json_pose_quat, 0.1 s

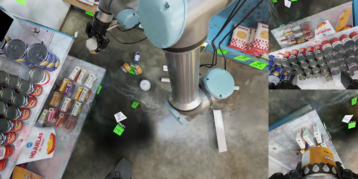R 556 -149 503, 4 62 -78, -99 14 6, 66. L 373 367 918, 47 1 -88, -1 100 0, 88. Camera 153 -4 1340, 11 -13 -99, -77 -64 0
{"right": {"position": [0.556, -0.149, 0.503], "rotation": [0.231, -0.613, 0.718, 0.238], "gripper": 0.066}, "left": {"position": [0.373, 0.367, 0.918], "rotation": [0.245, -0.003, 0.970, 0.002], "gripper": 0.088}}

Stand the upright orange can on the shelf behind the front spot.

{"right": {"position": [0.562, -0.148, 0.607], "rotation": [0.249, -0.564, 0.751, 0.236], "gripper": 0.026}}
